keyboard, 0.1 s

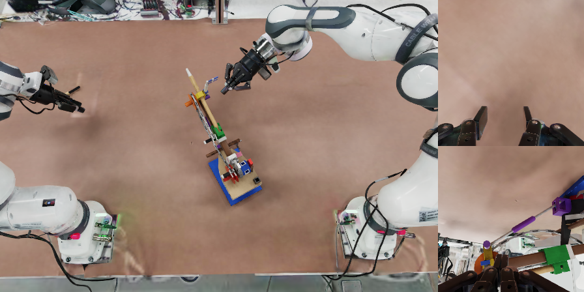R 16 839 524, -71 46 -53, 63 9 -77, 1. L -584 952 518, 58 82 4, 59 -39 -70, 46. Camera 1042, -1 94 34, 100 1 0

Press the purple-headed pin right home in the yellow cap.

R> a5 f6 k1 e1 x1 L> a10 w4 i1 j1 x1
